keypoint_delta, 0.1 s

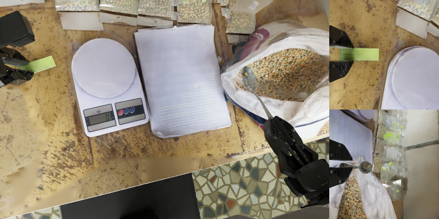R 407 538 59, -31 39 87, 95 5 32, 13. L -139 672 180, 36 92 17, 41 1 -91, 25. Camera 712, 27 95 14, 96 -27 0

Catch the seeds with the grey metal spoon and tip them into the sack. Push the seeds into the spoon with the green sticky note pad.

R524502498530505511505503499 L493516496497498515505499491
